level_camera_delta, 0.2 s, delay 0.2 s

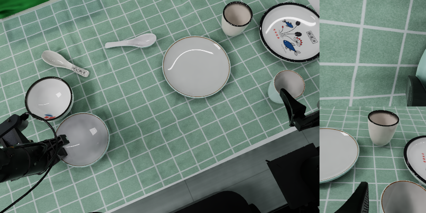R 306 539 215, -31 40 86, 92 -11 38, 93. L -229 636 88, 25 94 23, 81 -33 48, 10. Camera 681, 0 95 30, 100 0 0

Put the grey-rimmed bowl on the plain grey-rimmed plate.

R484487521457502493472 L582463558500504499490
